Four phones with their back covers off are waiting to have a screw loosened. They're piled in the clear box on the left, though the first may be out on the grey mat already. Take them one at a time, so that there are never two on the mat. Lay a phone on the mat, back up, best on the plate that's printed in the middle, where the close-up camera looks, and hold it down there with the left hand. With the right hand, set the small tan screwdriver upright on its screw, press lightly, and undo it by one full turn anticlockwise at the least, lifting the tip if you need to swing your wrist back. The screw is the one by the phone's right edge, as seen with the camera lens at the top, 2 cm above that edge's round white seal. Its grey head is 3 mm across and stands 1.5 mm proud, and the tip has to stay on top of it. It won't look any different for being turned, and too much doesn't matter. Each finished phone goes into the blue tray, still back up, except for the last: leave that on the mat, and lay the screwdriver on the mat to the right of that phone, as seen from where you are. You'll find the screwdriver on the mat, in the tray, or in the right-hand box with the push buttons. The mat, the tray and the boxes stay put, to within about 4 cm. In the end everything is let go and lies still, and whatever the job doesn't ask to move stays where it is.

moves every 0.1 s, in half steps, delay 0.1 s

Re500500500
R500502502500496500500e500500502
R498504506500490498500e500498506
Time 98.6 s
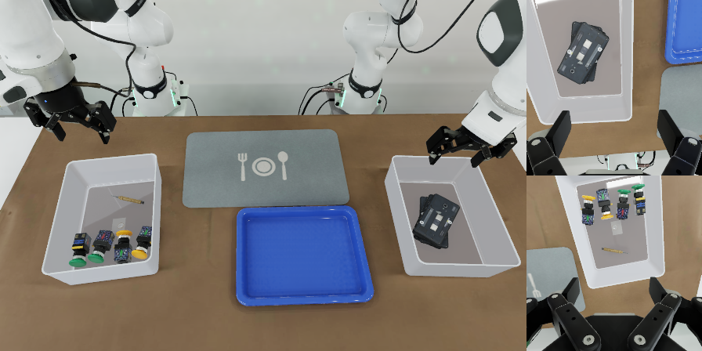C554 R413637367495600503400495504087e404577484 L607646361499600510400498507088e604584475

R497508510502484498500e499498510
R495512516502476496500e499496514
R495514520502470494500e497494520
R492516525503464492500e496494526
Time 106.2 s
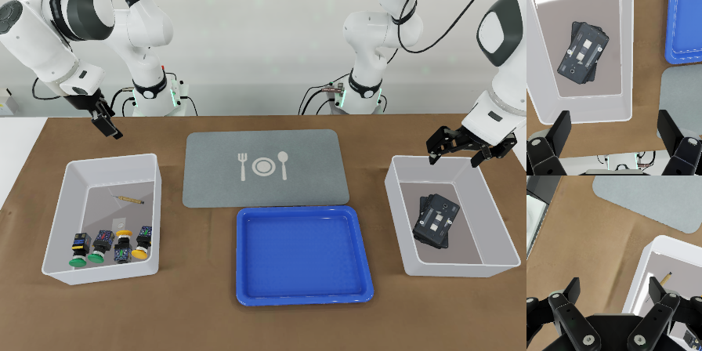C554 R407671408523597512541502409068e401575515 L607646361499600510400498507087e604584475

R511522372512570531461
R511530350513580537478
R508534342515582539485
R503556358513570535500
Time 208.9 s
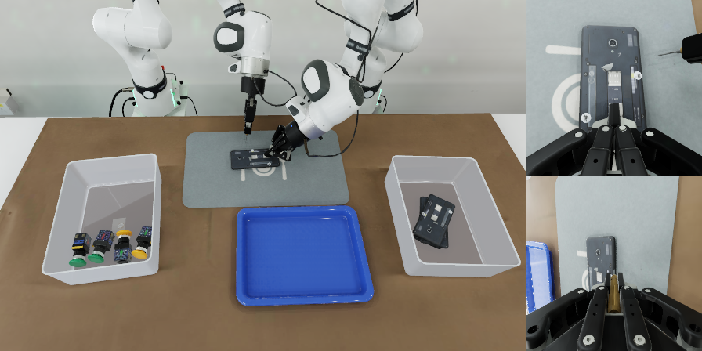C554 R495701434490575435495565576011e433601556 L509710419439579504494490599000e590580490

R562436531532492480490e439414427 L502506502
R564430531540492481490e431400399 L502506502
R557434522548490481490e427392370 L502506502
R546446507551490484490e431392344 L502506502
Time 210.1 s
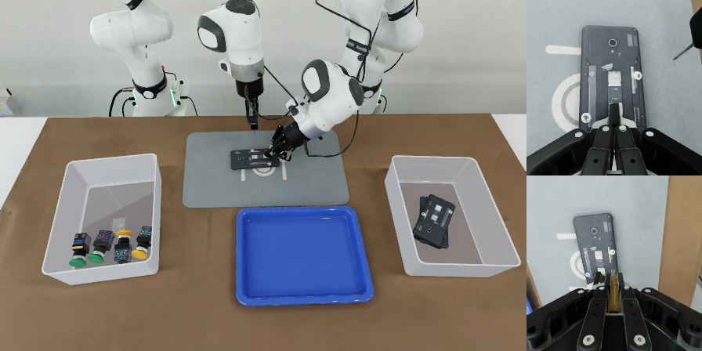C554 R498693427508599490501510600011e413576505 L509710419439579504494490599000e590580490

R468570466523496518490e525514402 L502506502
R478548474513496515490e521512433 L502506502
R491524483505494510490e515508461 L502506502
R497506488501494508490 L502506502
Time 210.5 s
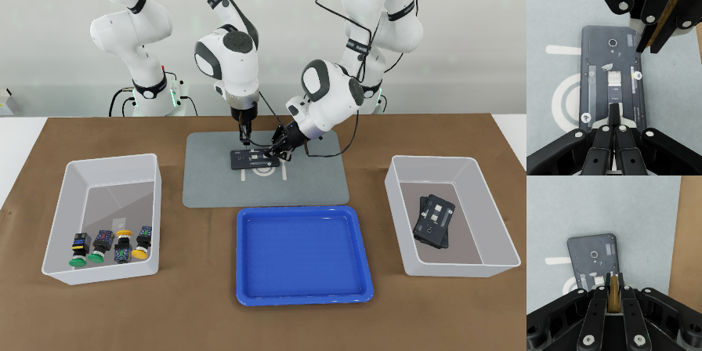C554 R494702424503600501501499600011e415576493 L509710419439579504494490599000e590580490

R499496492497494508490 L502506502
R499494492497496508490 L502506502
R497494492497496508490 L502506502
R497496492497496508490 L502506502
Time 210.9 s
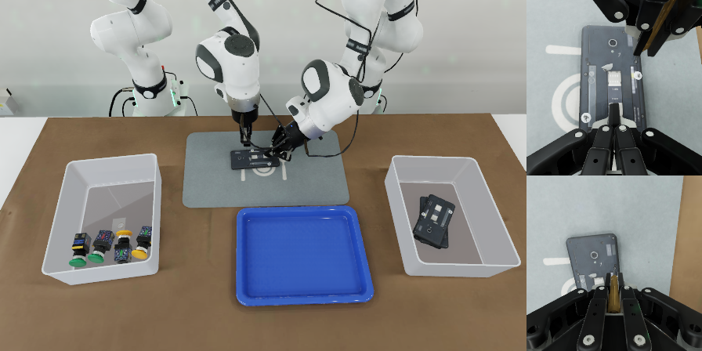C554 R494703424502600502500498600011e416577491 L509710419439579504494490599000e590580490

R499496492 L502506502
R500500494 L502506502
R502502496 L502506502
R502504498 L502506502
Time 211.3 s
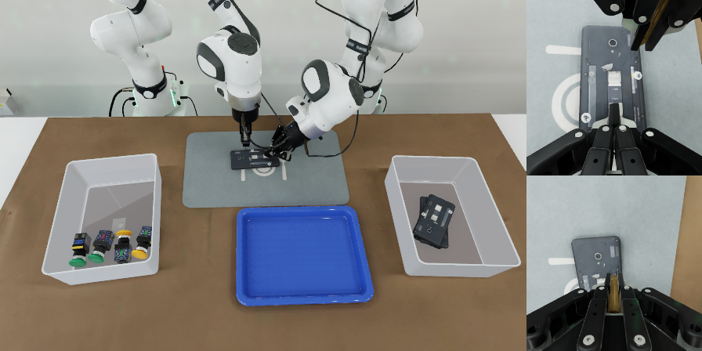C554 R493702423499600500498500600011e416577491 L509710419439579504494490599000e590580490

R502504500 L502506502
L502506502
L502506502
L502506502
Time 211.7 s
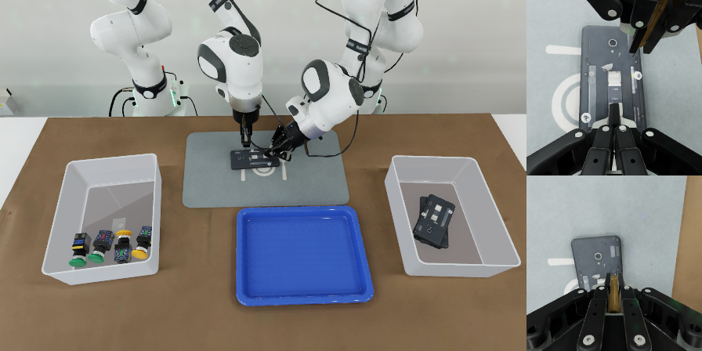C554 R494702423499600501498499600011e417577490 L509710419439579504494490599000e590580490

L502506502
R500500500 L502506502
R498504500 L502506502
R498506500 L502506502
R498508500 L502506502
R498510500 L502506502
R500512500 L502506502
R500512500 L502506502
R500512500 L502506502
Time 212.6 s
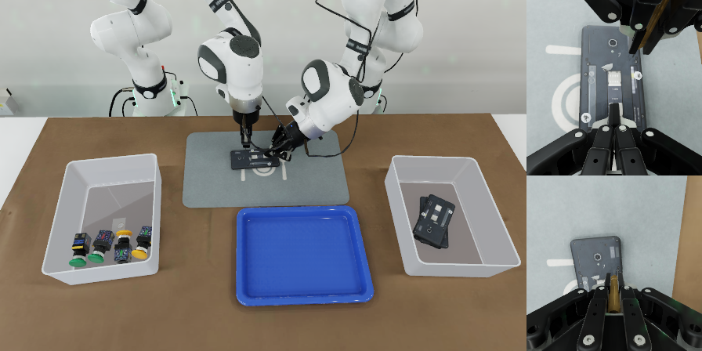C554 R494703423498600501498499600011e417577490 L509710419439579504494490599000e590580490

R500510500 L502506502
R502508498 L502506502
R502506498 L502506502
R502506498 L502506502
R502506498 L502506502
R502506498 L502506502
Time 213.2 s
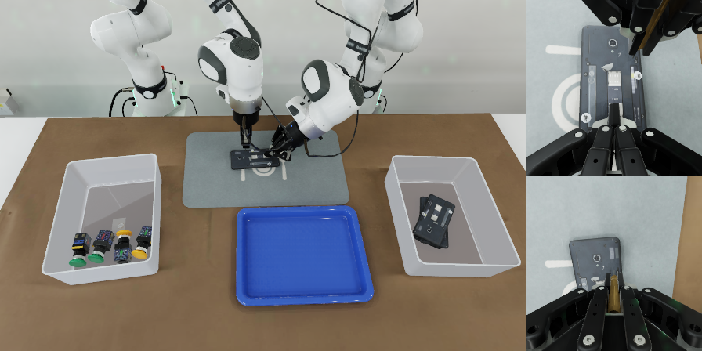C554 R494704423498600501498499600011e417577490 L509710419439579504494490599000e590580490

R500506500 L502506502
R498506502 L502506502
R498506502 L502506502
R496506502 L502506502
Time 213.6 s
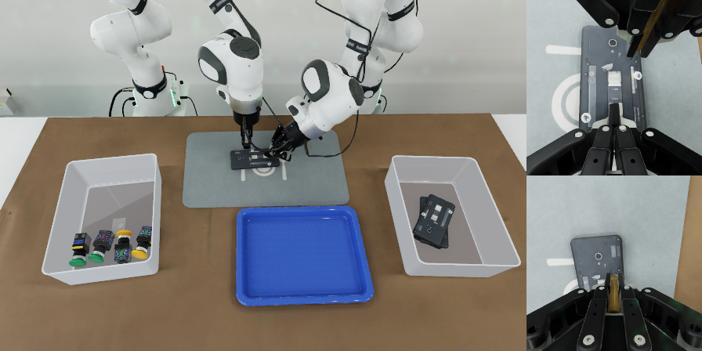C554 R494704422499600501498499600011e417577489 L509710419439579504494490599000e590580490

R496506504 L502506502
R496506504 L502506502
R496506504 L502506502
R496506504 L502506502
R496506504 L502508502
R494506504 L502508502
R494508506 L502508502
R494508506 L502508502
R491508507 L502508502
R491508507 L502508502
R491510507 L502508502
R491510507 L502508502
R491510507 L502508502
R491510507 L502508502
R491510507 L502508502
R491510507 L502508502
R491508507 L502508502
R491510507 L502508502
R491510507 L502508502
R491510507 L502508502
R491510507 L502508502
R491510507 L502508502
R491508507 L502508502
R491510507 L502508502
R494504506 L502504502
R498500502 L502502502
R498496502
R498492502
R498488502
R498486502
R498486506
R499486508
R499486510
R501486512
R501486514
R501486514
R499486514
R497486512
R497486510
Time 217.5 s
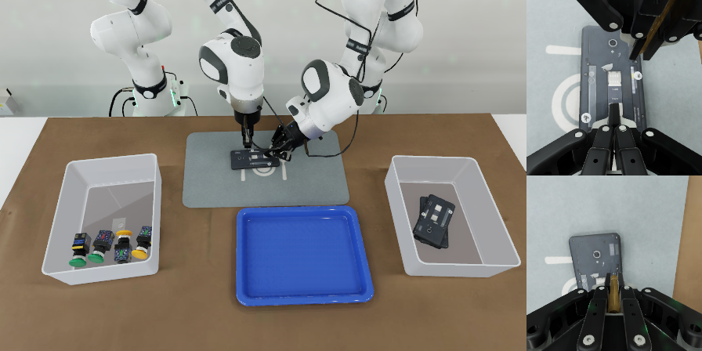C554 R495704423499600500498500600011e417577490 L509710419439579504494490599000e590580490

R495486510
R495486510
R495486510
R495486508
R495486508
R495488508
R498492506
R500498504
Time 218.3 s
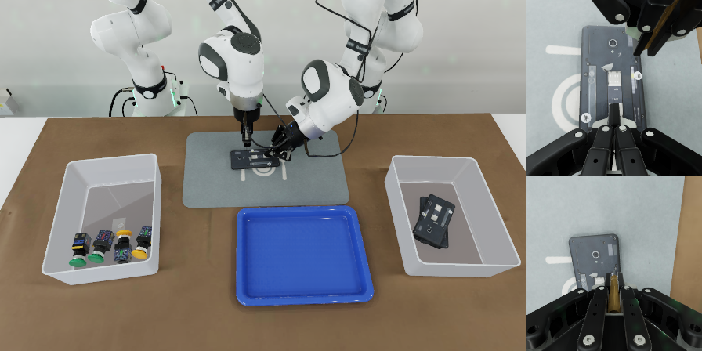C554 R494702424499600500498500600011e417577491 L509710419439579504494490599000e590580490

hold
R502504500
hold
hold
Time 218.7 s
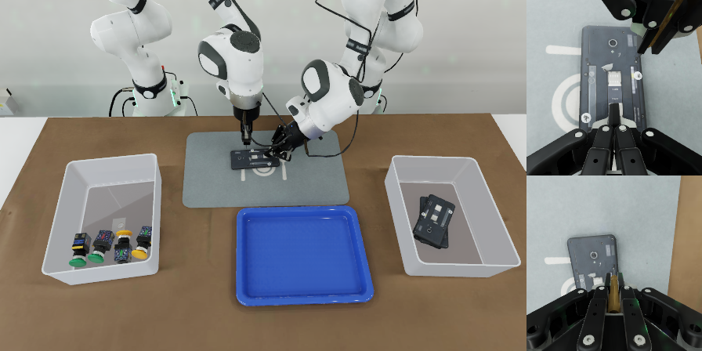C554 R494702424499600500499500600011e416577492 L509710419439579504494490599000e590580490

R502502498
R502502496
R502502496
R502502496
R502502496
R502502498
R502502498
R504504498
R504506498
R504508498
R502508496
R502508496
R504506496
